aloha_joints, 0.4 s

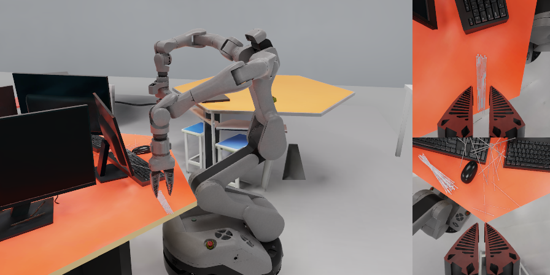R joints 56 -75 -130 -113 97 -79 0, 265 -351 140, 4 3 -100, 57 -82 0, 16. L joints -31 56 126 -80 -23 23 -63, 398 395 44, 0 1 -100, -99 -10 0, 48. Base. Camera 620 1833 814, -26 -90 -34, -96 27 0
[-0.536, 0.977, 2.199, -1.397, -0.394, 0.404, -1.091, 0.40, 0.986, -1.313, -2.269, -1.980, 1.691, -1.385, -0.007, 0.14, 0.000, 0.000, 0.000]

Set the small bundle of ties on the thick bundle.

[-0.491, 0.957, 2.193, -1.363, -0.402, 0.388, -1.063, 0.40, 0.986, -1.313, -2.269, -1.980, 1.691, -1.385, -0.007, 0.13, 0.000, 0.000, 0.000]
